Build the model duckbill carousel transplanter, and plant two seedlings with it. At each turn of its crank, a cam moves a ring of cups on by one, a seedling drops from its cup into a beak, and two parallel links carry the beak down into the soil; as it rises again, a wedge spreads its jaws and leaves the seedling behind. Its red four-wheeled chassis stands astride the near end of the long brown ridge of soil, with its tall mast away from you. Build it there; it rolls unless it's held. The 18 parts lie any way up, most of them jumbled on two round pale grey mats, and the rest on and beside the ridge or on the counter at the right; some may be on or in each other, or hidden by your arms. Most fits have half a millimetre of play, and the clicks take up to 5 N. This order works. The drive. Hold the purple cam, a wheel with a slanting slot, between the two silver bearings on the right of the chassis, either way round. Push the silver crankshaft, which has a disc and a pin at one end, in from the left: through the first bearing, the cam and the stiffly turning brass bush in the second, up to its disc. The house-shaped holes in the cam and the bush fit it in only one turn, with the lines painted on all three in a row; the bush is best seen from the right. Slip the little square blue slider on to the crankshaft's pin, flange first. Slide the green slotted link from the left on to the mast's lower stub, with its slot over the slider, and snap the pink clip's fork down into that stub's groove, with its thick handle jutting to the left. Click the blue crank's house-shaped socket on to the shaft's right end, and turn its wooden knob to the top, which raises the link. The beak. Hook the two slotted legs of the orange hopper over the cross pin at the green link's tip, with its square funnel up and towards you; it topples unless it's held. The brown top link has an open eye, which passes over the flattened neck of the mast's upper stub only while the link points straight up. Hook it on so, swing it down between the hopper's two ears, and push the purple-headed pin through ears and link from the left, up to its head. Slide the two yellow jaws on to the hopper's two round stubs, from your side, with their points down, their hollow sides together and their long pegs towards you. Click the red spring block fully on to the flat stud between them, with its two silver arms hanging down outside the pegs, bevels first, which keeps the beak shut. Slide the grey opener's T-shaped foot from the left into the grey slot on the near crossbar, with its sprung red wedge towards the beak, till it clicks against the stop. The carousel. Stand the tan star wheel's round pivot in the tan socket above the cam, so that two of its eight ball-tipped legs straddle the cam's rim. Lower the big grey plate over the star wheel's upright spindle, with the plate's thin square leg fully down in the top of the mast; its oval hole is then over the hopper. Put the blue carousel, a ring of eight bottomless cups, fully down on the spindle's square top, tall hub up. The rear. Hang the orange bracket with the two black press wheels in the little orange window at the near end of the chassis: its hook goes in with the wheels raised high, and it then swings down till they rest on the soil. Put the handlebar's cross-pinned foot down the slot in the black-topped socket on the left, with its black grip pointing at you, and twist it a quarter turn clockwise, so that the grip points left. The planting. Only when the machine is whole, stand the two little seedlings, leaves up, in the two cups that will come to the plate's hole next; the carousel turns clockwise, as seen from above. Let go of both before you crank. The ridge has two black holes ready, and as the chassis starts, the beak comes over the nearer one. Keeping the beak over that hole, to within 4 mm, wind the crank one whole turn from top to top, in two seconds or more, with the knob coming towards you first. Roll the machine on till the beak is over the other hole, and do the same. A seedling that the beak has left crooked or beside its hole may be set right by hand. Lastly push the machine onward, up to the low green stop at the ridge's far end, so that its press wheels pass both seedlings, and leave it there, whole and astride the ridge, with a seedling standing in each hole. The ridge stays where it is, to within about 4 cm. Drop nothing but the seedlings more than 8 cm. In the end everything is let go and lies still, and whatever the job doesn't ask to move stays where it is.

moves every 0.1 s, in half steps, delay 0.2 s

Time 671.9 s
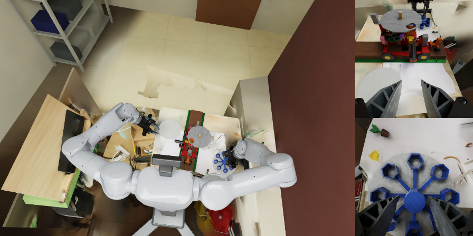C561 R585829353474597500500500600035e609705307 L477791386570571487482500402028e386734334

R500500500499500498474
R500500500500500500474
R500500500500500500474
hold
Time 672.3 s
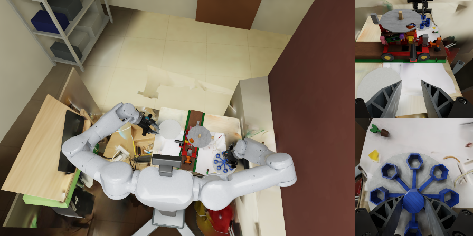C561 R585829353475597500500500600027e609705307 L477791386570571487482500402028e386734334

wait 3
R500474500
R500450500
R487420515
R475402527503504501490
R465394535504506500490
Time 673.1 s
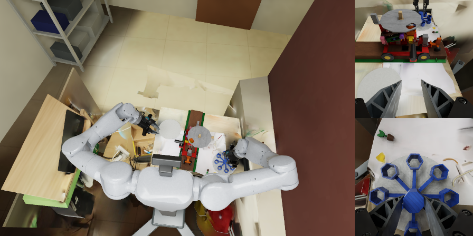C561 R585823351475597498500502600027e610702303 L477791386570571487482500402028e386734334

R464394536504506500490
R462396537504506500490
R464398536504506498490e480444496
R459402536502506499490e477444504
